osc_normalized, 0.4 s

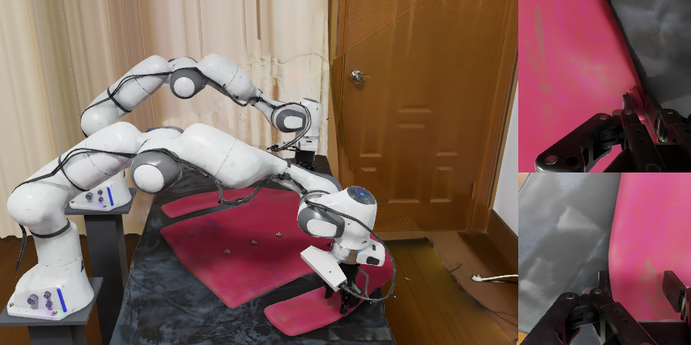R 729 -412 48, -9 13 -99, -52 84 15, 56. L 713 314 27, -11 -15 -98, 70 69 -18, 17. Camera 486 -1590 952, 3 91 -41, 100 -4 0

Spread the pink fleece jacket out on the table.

[0.014, -0.012, -0.027, 0.000, 0.000, 0.000, -0.27, -0.001, 0.002, 0.000, 0.001, 0.001, 0.003, 1.00]
